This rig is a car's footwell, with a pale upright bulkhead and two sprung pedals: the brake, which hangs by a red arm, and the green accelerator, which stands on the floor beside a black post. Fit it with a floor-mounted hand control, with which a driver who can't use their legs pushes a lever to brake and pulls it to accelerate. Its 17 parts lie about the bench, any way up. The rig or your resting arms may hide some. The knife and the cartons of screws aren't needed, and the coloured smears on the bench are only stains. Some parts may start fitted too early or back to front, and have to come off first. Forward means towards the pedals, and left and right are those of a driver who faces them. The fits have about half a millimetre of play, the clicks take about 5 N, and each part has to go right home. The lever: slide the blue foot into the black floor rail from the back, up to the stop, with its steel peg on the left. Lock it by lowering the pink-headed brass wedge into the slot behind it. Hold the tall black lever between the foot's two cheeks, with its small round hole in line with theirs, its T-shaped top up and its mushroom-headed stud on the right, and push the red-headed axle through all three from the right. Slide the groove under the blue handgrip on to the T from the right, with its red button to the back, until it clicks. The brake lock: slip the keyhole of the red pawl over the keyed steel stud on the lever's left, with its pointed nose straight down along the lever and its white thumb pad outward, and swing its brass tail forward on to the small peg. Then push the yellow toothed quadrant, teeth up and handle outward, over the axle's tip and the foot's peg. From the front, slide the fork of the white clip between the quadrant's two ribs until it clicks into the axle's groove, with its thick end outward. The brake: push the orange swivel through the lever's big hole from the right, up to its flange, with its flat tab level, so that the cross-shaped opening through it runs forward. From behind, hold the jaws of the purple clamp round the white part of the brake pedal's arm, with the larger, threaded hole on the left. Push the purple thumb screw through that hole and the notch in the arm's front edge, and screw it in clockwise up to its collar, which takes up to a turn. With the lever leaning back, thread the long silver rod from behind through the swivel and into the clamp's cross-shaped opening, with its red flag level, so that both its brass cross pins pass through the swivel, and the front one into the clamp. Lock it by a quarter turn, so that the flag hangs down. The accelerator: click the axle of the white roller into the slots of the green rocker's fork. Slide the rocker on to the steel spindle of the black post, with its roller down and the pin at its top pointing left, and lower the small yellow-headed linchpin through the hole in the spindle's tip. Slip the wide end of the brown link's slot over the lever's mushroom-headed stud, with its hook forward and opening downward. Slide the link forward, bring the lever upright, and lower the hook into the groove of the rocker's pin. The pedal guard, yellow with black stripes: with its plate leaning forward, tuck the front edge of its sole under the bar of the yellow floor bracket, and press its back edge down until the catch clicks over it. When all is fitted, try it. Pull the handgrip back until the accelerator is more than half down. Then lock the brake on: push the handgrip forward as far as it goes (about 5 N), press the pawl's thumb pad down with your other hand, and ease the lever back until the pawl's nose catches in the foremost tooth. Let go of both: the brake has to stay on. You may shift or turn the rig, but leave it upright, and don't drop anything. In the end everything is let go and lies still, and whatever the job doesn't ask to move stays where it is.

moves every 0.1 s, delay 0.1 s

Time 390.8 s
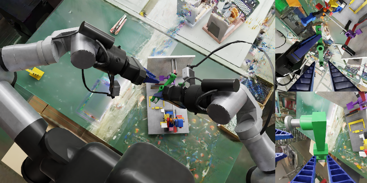C574 R516700304441574533573566483025e591661231 L516685314574565484466557575033e398641304

R497500500
R499501499
R499501499
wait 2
L507507499
L513512498
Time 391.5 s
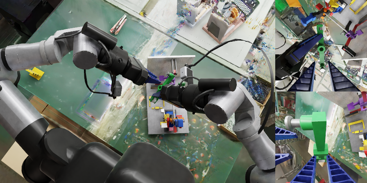C574 R515700304441574533574566484025e591661232 L518687314574565484466557575033e400643305

L510509497
L508506498
L509507498
L508507498
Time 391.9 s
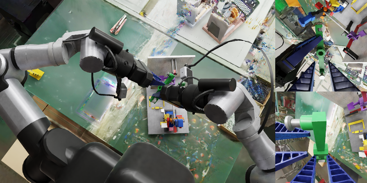C574 R515700304441574532574566484025e591661232 L522690313574565483466557574033e403647308

L505503499
L504502499
L504503500
L504504499
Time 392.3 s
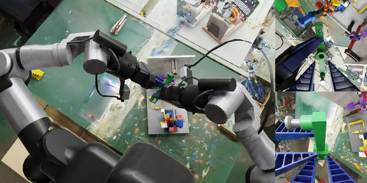C574 R515700304441574532574566484025e591661232 L524692312574565483466557575033e405648309

L504503499
L504502499
L504503499
L503503500
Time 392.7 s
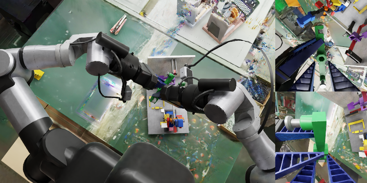C574 R515700304441574532574566484025e591661232 L525693312574565483466557575033e406649310

L501501500500499500467
L501500500500499500467
L500500500500500500482
L500500500500500500487
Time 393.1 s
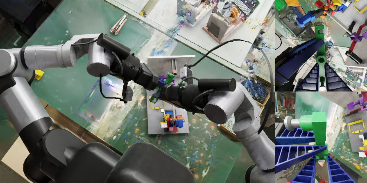C574 R515700304441574532574566484025e591661232 L526693312574565484465558574014e406650310

L500500500500500500487
L500500500501500500487
hold
hold
hold
